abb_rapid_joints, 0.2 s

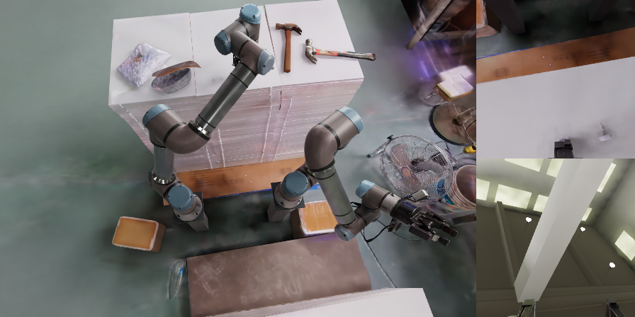R joints -60 -93 132 -247 -86 337, -333 -644 1205, -72 -50 47, 35 -86 -38, 62. L joints 39 -72 46 -64 -90 -41, 473 -99 1117, 0 1 -100, 17 98 1, 1. Camera -340 44 2097, 38 -5 -92, -12 -99 0
T_ROB_R: MoveAbsJ [-59.9,-92.8,131.8,-246.6,-85.9,337.1], vmax, fine, tool0;
T_ROB_R: g_MoveTo 62.4;
T_ROB_L: MoveAbsJ [38.8,-71.5,46.2,-64.0,-89.8,-40.6], vmax, fine, tool0;
T_ROB_L: g_MoveTo 0.7;

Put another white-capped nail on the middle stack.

T_ROB_R: g_MoveTo 62.2;
T_ROB_L: MoveAbsJ [38.9,-71.6,46.3,-64.2,-89.9,-40.6], vmax, fine, tool0;
T_ROB_L: g_MoveTo 15.7;
